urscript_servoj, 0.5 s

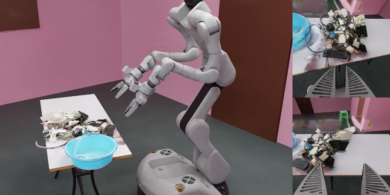R joints -89 0 -1 -137 -1 -46 0, 450 -226 174, 79 0 -62, 0 -100 0, 119. L joints 70 -2 13 -132 0 77 -4, 440 56 139, 54 -27 -80, -25 -96 16, 26. Base. Camera 938 1797 903, -32 -88 -34, -94 34 0
servoj([-1.5543, 0.0026, -0.0115, -2.3867, -0.0098, -0.7943, -0.0046]) # right
rq_move(2) # right
servoj([1.2202, -0.0279, 0.2352, -2.3060, 0.0055, 1.3437, -0.0684]) # left
rq_move(199) # left
set_base([0.000, 0.000, 0.0000])

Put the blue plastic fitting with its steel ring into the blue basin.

rq_move(196) # left
set_base([0.025, -0.002, 0.0000])
